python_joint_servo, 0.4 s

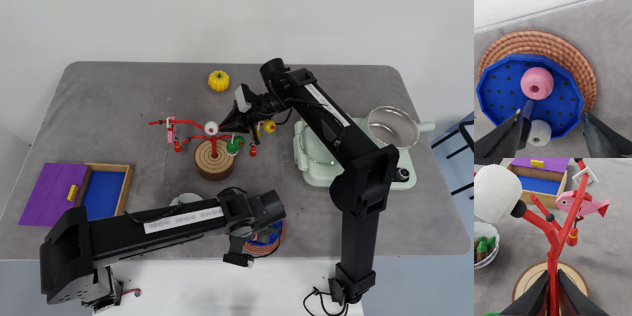R joints 22 123 116 -63 -57 -68, 389 13 203, -16 82 -55, 98 19 0, 8. L joints -70 105 79 -52 -4 124, 152 -54 88, 15 -17 -97, 23 96 -13, 45. Camera 0 6 770, 46 -4 -89, -1 -100 4
right.servo_j([0.379, 2.140, 2.031, -1.099, -0.995, -1.185])
right.gripper.move(0.008)
left.servo_j([-1.218, 1.827, 1.373, -0.907, -0.072, 2.165])
left.gripper.move(0.045)

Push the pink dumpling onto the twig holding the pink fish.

right.servo_j([0.379, 2.161, 2.033, -1.119, -0.941, -1.196])
right.gripper.move(0.000)
left.servo_j([-1.316, 1.917, 1.494, -1.016, -0.142, 2.346])
